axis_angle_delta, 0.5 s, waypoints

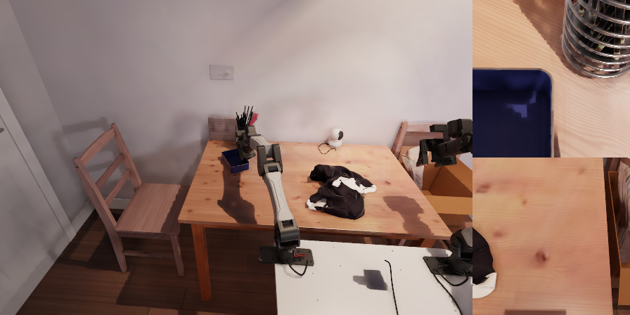R 335 -299 232, 72 2 -69, 3 -100 0, 74. L 623 488 28, 63 33 -70, 46 -89 0, 40. Camera -601 446 852, 83 6 -55, 7 -100 0

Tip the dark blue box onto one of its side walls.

right position: 0.0 0.0 0.0; rotation: 0.09 0.99 -0.07 0.1
left rotation: -0.73 -0.26 -0.63 0.1; gripper: 0.0
